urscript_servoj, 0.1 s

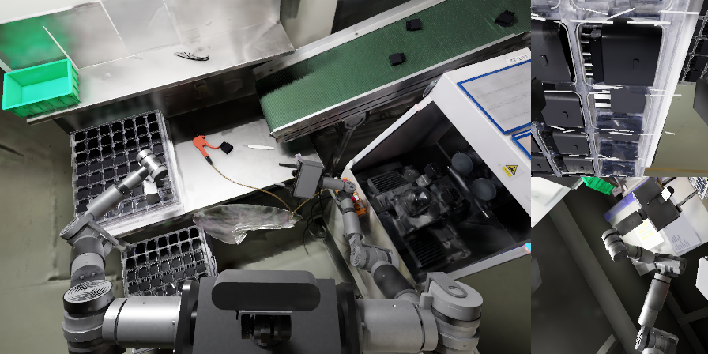R joints 131 -95 -74 -27 86 94 15, 528 -39 235, 7 97 21, -61 21 -77, 80. L joints -126 -57 142 -97 -38 109 25, 485 511 139, -5 28 -96, -94 -34 -5, 74. Camera 10 -6 1275, 44 2 -90, 1 -100 -2
servoj([2.2790, -1.6557, -1.2848, -0.4738, 1.5002, 1.6367, 0.2678]) # right
rq_move(1) # right
servoj([-2.1936, -0.9874, 2.4836, -1.6895, -0.6645, 1.8944, 0.4405]) # left
rq_move(20) # left

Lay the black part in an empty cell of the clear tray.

rq_move(0) # right
servoj([-2.2483, -0.9999, 2.4728, -1.7284, -0.7023, 1.9679, 0.4189]) # left
rq_move(5) # left
